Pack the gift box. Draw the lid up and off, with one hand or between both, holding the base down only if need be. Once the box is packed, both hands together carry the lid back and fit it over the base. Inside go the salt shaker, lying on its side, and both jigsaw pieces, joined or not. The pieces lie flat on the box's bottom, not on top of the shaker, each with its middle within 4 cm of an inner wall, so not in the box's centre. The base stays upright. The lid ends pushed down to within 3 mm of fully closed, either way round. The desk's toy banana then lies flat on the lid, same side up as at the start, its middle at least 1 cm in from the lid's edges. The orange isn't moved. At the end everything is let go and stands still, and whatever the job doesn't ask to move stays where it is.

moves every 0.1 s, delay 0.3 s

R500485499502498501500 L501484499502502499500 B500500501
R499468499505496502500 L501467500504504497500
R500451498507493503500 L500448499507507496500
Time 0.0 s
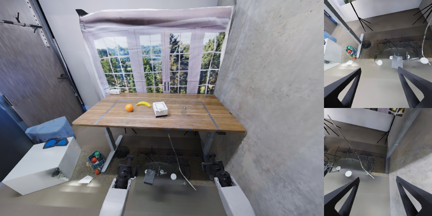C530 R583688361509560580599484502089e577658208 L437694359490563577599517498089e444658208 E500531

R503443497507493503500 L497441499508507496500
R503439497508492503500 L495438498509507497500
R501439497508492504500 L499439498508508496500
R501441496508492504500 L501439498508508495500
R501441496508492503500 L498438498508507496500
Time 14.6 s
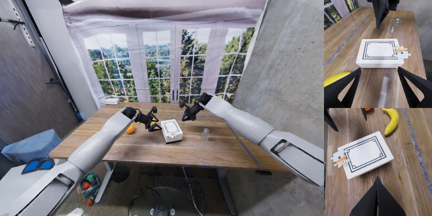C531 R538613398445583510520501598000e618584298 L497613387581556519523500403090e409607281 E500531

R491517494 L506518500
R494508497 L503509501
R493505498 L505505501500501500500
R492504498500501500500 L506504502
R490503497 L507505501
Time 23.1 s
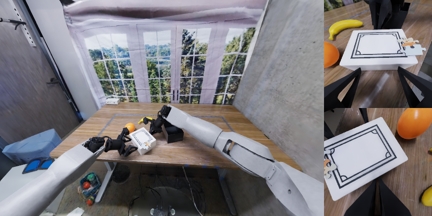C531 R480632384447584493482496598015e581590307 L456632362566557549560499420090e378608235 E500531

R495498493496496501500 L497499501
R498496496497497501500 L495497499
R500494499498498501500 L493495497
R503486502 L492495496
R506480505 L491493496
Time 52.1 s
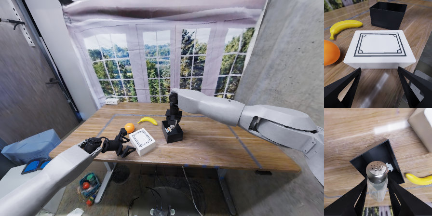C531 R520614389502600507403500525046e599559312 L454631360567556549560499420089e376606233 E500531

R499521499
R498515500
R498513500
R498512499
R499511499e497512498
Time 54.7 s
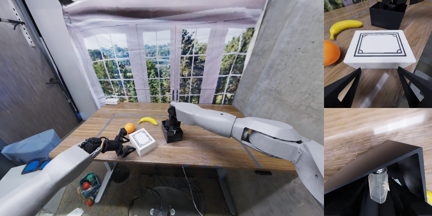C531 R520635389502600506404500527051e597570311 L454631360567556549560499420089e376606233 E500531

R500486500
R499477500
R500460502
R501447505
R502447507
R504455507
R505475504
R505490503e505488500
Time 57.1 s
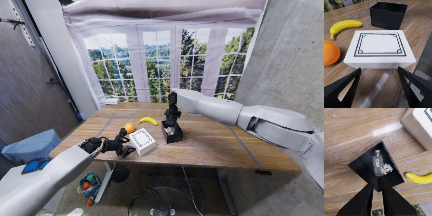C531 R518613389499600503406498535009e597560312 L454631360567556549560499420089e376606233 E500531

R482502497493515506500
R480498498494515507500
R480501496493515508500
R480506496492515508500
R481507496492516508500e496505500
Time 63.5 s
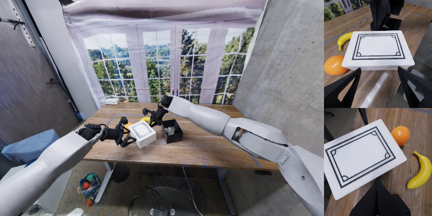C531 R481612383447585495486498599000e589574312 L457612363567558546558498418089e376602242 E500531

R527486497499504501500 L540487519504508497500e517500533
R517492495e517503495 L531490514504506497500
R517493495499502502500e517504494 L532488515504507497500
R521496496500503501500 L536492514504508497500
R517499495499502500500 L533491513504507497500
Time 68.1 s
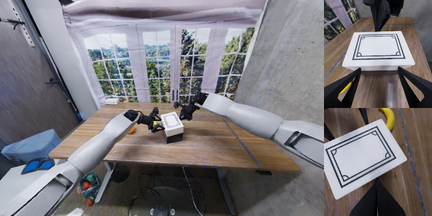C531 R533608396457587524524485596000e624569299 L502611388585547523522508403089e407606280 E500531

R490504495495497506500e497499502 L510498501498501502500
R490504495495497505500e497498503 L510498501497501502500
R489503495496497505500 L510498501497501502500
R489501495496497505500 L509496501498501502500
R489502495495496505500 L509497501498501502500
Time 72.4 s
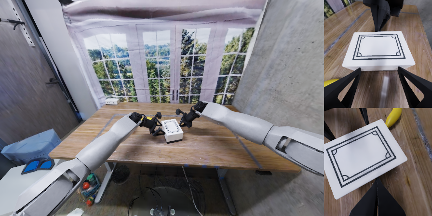C531 R533625397447584515525498597004e622575299 L503625388580557517522500402089e410606283 E500531

R496495492496496502526 L497495501
R496492492497496502513 L495491501
R498485494498497502500 L494485500
R501478497 L493480499
R504466500 L490467499
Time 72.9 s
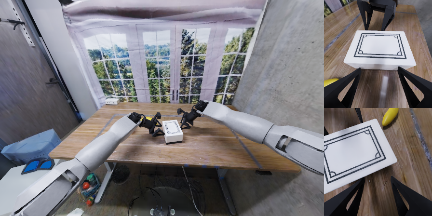C531 R536625399447584514524498597064e622574299 L502625387580557515520498402089e409605283 E500531

R506458505501501501500 L487458498
R493468514503505502500 L486466494
R480482520504508502500 L483480493
R474499519504508501500 L484492491
R466508514503507501500 L486499489
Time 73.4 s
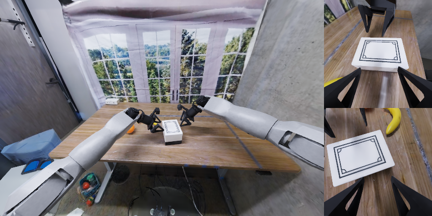C531 R534614398444582511521501598065e622570300 L501612385581556516520500402089e406602283 E500531

R466508514503508501500 L487501488
R469506517503508501500 L486500489
R469505517503508501500 L486498489
R469505518503508501500 L486498490
R468506516503507502500 L487499489
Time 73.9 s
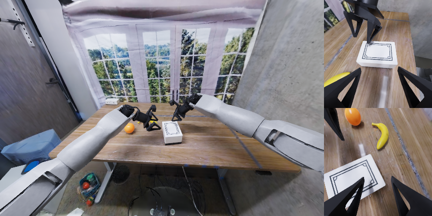C531 R520611406444579524534495594065e613573304 L496607381581556517520500402089e400600280 E500531

R468506517503508502500 L487499489e490503488
R468507517503508501500 L487499489
R468507516503508501500 L487500489
R466506516503508501500 L487501489
R467506516503508502500e466504505 L487500489
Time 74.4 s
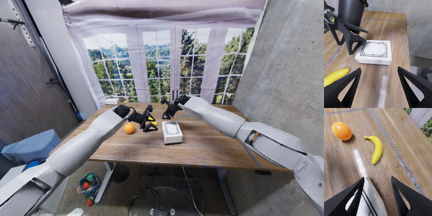C531 R504612415445575536546491588065e598578308 L491604376582555517520500402089e395600275 E500531

R471506515503507501500e469501504 L487499491
R484503510502504500500 L490500494
R491506509502504499500 L492501496
R496510509502504500500 L494501496
R498514510502504500500 L494500496
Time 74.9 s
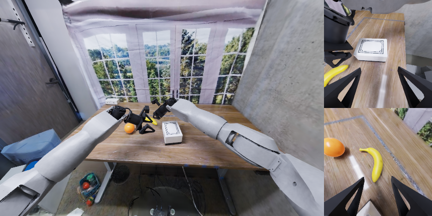C531 R487615421447572545556489582065e583582310 L487603372581556517520501402089e391599271 E500531

R498515506 L494501497
R500513504 L495502498
R503509503 L496502499
R506509504e503496501 L497501499
R508510504e504496501 L496501500
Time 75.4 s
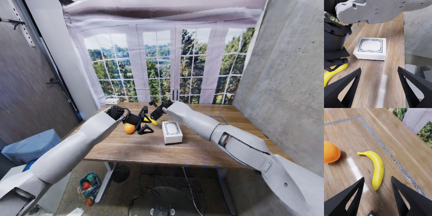C531 R483619423448570549559488580065e577584310 L486602370581556517520500402089e390599270 E500531

R509509504 L497501500
R509504507 L498501500
R509503506
R509502505
R508501504
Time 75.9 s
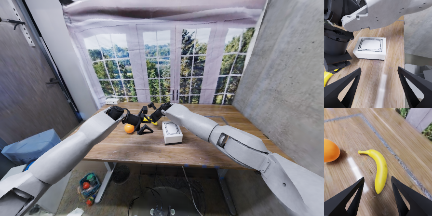C531 R481623422448570548559489580065e576584310 L485603370581556517520500402089e390599269 E500531

R508501504
R508501504
R505501503
R505501502
R504500502
R503500501
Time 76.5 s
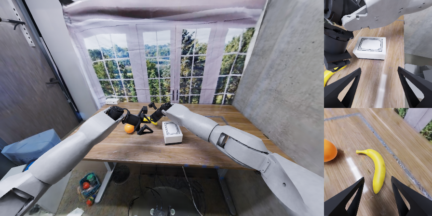C531 R482623423449570549559488579065e576584310 L485603370581557516520500402089e390599269 E500531

hold
hold
hold
hold
R497508506502501498500
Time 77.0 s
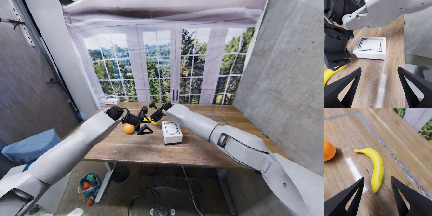C531 R483624424449570550560487579065e576584310 L485603370581557516520500402089e390599269 E500531

R494517512504502497500
R489521513504501497500
R481520507502499498500
R483512502
R486508502
R490509504
R494511506
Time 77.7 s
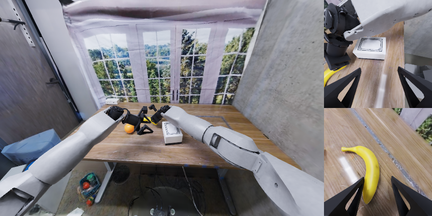C531 R483631430454570555562480576065e568584310 L485603370581557516520500402089e390599269 E500531

R492507503
R490503501
R490503501
R492504502
R492504502
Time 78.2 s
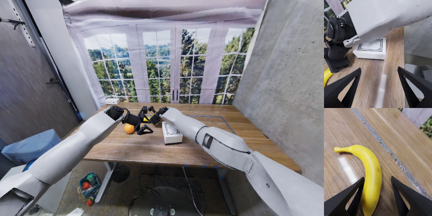C531 R481636432454570555562481576065e561585310 L485603370581557516520500402089e390599269 E500531

R491504501
R492502500
R493501498
R494501497
R496501498
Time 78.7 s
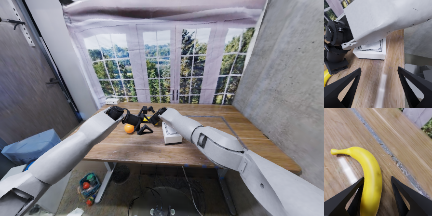C531 R479637434454569555562480576065e555584309 L485603370581557516520500402089e390599269 E500531

R496501498
R496501498
R496501498
R497501498
R497501498
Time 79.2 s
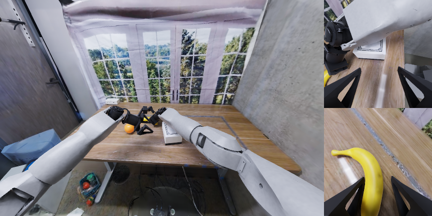C531 R479637434454569555562480576065e554583309 L485603370581557516520500402089e390599269 E500531

R498501499500500500494
R499501499500500500494
R499501499500500500488
R502500501500500500488
R503500501500501500488
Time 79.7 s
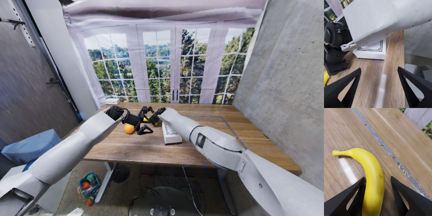C531 R478637434454569555561480577061e554583309 L485603370581557516520500402089e390599269 E500531

R502499501500501500488
R502499501500500500488
R501499501500500500488
R501498501500500500488
R501499501500500500488
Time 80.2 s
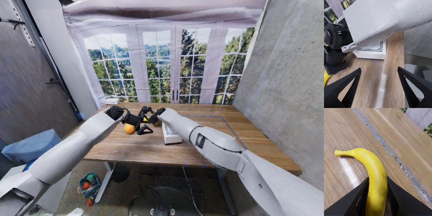C531 R477638433453569555561480577041e554584309 L485603370581557516520500402089e390599269 E500531

R501499501501500500494
R500500500500500500494
R501492500500500500494
R501483501500500500504
R501470501
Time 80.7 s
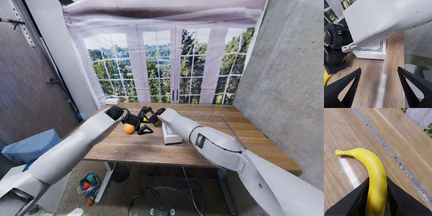C531 R477638433453569555561480577039e554583309 L485603370581557516520500402089e390599269 E500531

R502458503
R501449503
R502448504
R502457503
R501466502
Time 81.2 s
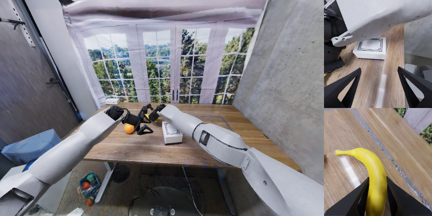C531 R477628433453570554560481578039e558580311 L485603370581557516520500402089e390599269 E500531

R500482501
R500493500
hold
hold
hold
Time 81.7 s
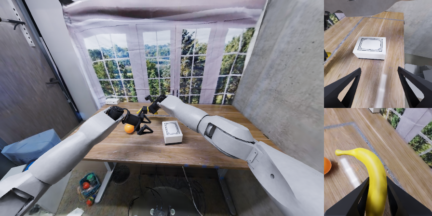C531 R477612434454570555560480577039e563574313 L485603370581557516520500402089e390599269 E500531

hold
R511500491500502500500
R520500482500505500500
R530503476500506500500
R537507476500506500500
R533507477499505500500
R529505476499505500500
R527503475500505500500e539511489
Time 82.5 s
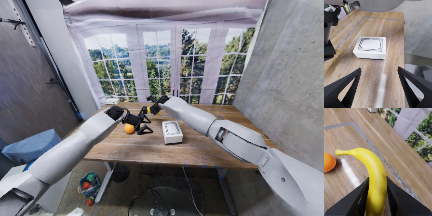C531 R483610427457569558565479573039e575579312 L485603370581557516520500402089e390599269 E500531

R522502474500504501500e537506490
R528502476500505500500
R532498478501506499500
R529502476500505500500
R527507474499505500500e533503487
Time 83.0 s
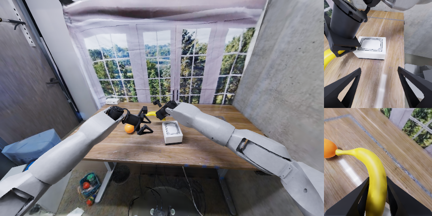C531 R496612414462569561572481567039e594587306 L485603370581557516520500402089e389599269 E500531

R527506473499505500500e535499487
R528499477500505499500
R531493481502506500500
R526500477500505500500e529498486
R522507476498504500500e529492488
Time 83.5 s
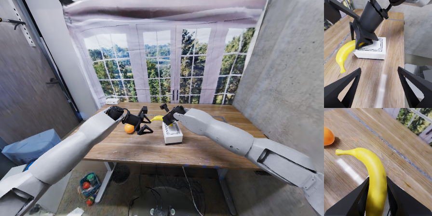C531 R509613402468570563577481560039e609591299 L485603370581557516520500402089e389599269 E500531

R517504486
R515495495503503500500
R511499494502502500500e515487497
R508506490500502500500e516483498
R510504493
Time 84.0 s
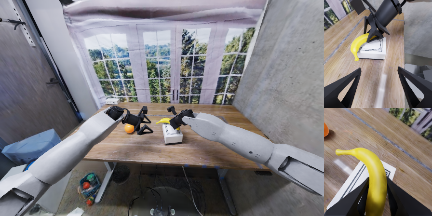C531 R521613394474571566582480554039e621590293 L485603370581557516520500402089e389599269 E500531

R508496501
R502500502e506483503
R499506501e505481505
R501503502
R502501503
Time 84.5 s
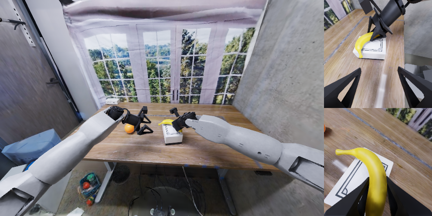C531 R524615390475570567583480552039e626586292 L485603370581557516520500402089e389599269 E500531

R502504501e503487503
R501503501e503487503
hold
hold
hold
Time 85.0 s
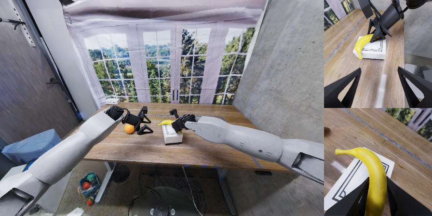C531 R523617391475569568583480551039e627581294 L485603370581557516520500402089e389599269 E500531

R500501500500500500520
R500501500500500500520
R500501500500500500514
hold
hold
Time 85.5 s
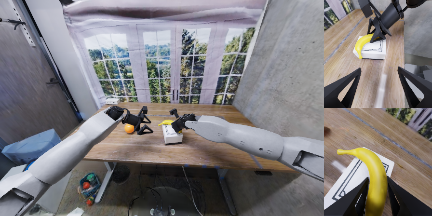C531 R524617391475569568583480551050e628579294 L485603370581557516520500402089e389599269 E500531

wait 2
R501496496
R502490493
R505481488
R507475485e515476497
R507468485502495500500e521467495
R509462487503489500500
R510464489503486500500
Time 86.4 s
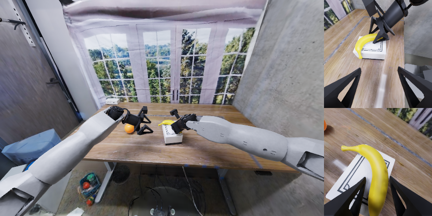C531 R524615387475571566583481552057e630577293 L485603370581557516520500402089e389599269 E500531

R511472490502487500500
R509481493501490500500e516472492
R506487494501492499500e512474494
R503487499502496499500
R500484503503499500500
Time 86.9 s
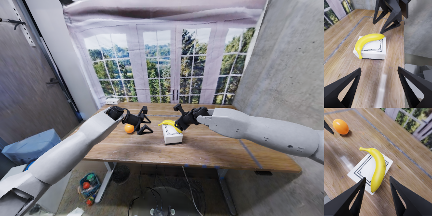C531 R527603380461570560571481567057e639565289 L485603370581557516520500402089e389599269 E500531

R500492502
R499497501
R500497500
R500497500
R500498500
